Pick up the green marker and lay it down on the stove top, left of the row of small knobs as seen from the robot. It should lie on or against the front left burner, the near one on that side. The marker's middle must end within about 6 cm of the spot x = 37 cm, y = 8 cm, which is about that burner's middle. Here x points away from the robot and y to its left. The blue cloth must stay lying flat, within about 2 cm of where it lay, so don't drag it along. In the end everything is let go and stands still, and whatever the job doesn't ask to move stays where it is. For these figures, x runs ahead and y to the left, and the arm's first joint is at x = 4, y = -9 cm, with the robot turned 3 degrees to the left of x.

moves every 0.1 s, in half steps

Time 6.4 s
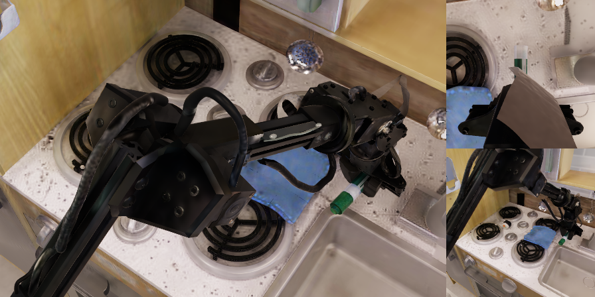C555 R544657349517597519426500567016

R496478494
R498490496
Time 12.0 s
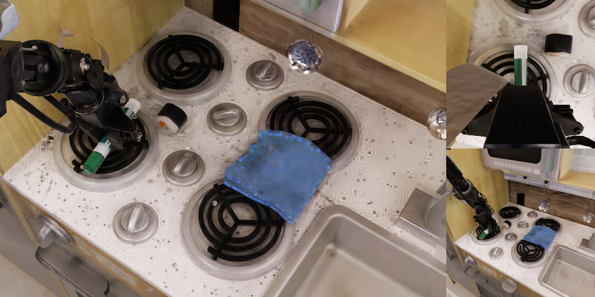C555 R467658365510597522408500539022

R500498502502500500510
hold
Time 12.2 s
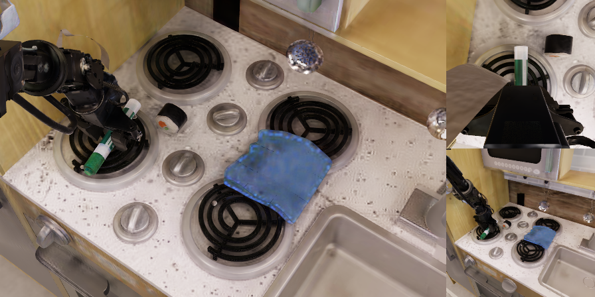C555 R467658365510597523408500539027

hold
hold
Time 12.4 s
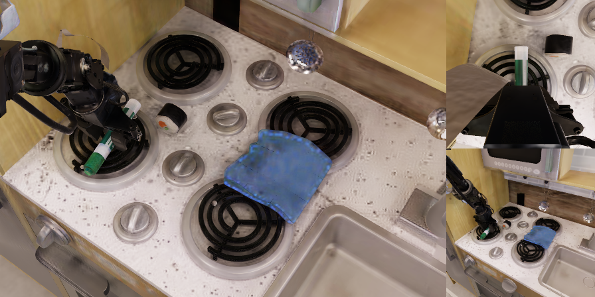C555 R467658365510597523408500539027

R500490500500500500522
R500482498500500500522
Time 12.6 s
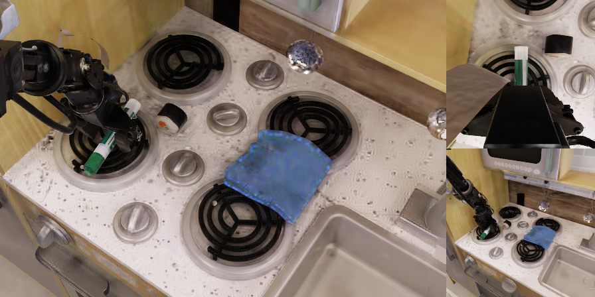C555 R467658365510597523408500539043

R500464496500500500512
R500448490
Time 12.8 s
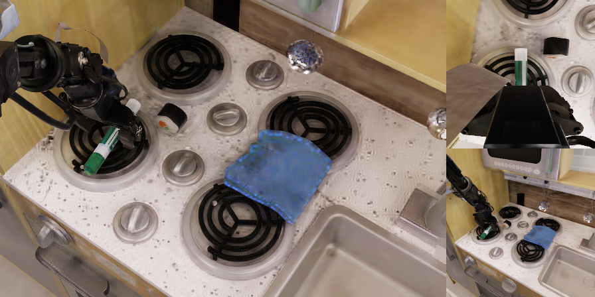C555 R468656365510597523408500539049

R497440484
R497442478
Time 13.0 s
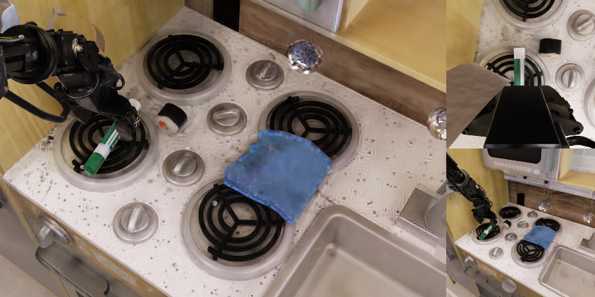C555 R468649364511597524408500540049

R495452480
R495462482
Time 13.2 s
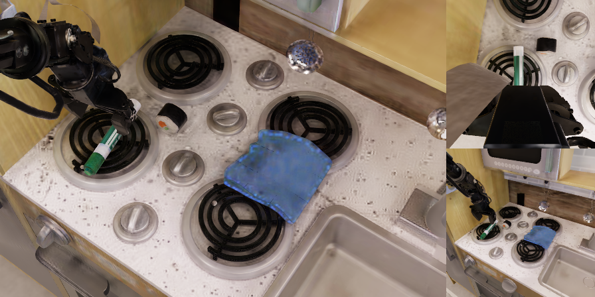C555 R467644362511596524408500540049

R495478488
R498492492
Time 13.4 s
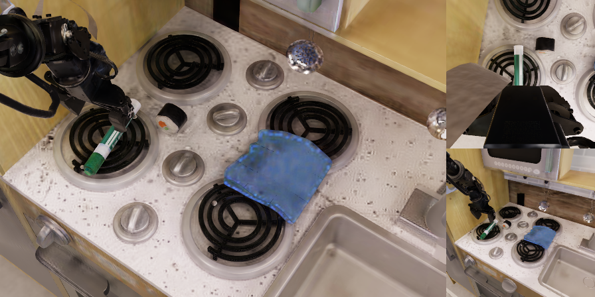C555 R467643362511596524408500540049

R500498494
R498500494
R500498494
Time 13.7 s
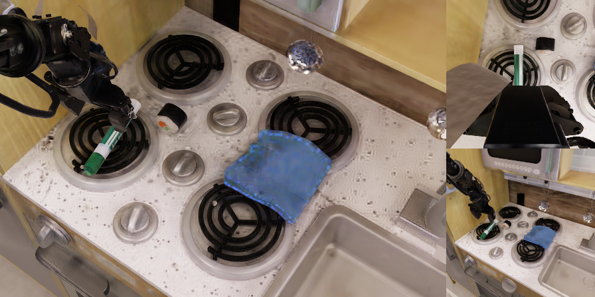C555 R467643362511596524408500539049

R500498494
R500500496
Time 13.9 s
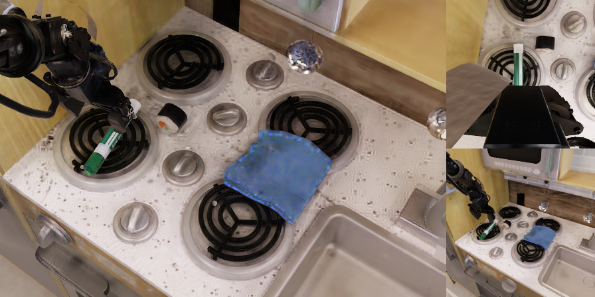C555 R467642361510597524408500539049

hold
hold
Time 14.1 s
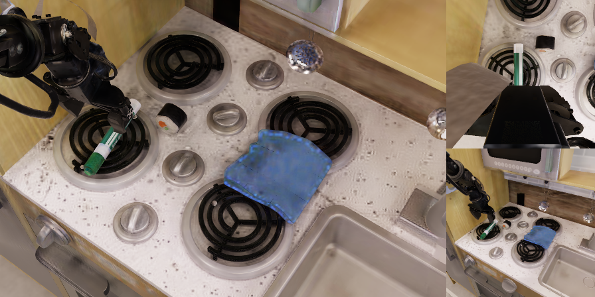C555 R467642361510597524408500539049

hold
hold
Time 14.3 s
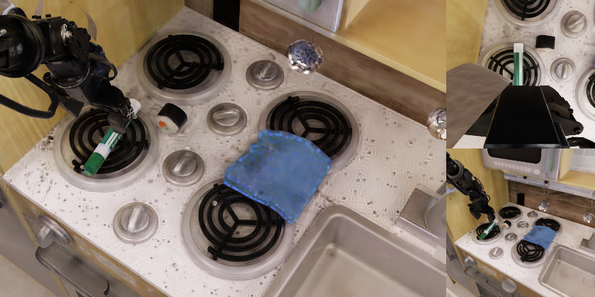C555 R467643361510597523408500539049

hold
hold
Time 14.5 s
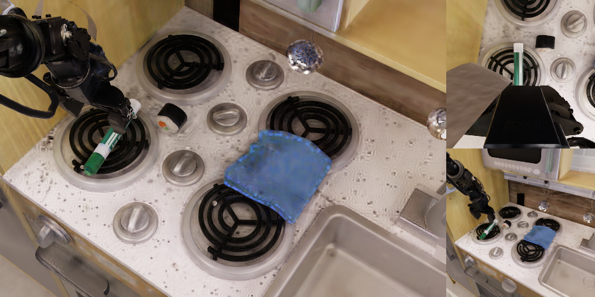C555 R467643361510597523408500539049

hold
hold
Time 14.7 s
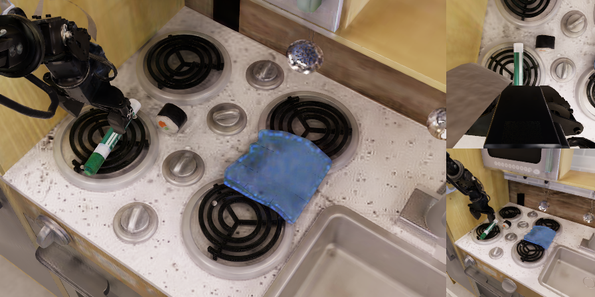C555 R467643361510597523408500539049

hold
hold
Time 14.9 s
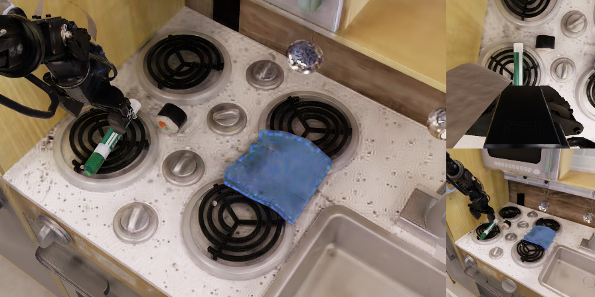C555 R467643361510597523408500539049

hold
hold
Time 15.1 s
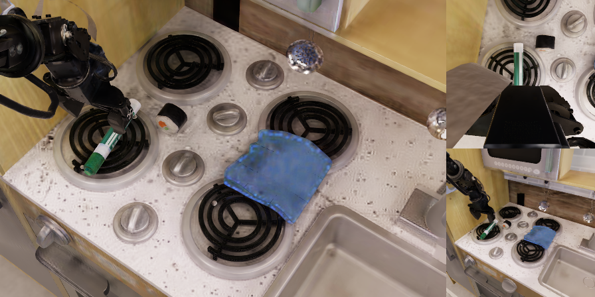C555 R467643361510597523408500539049

done
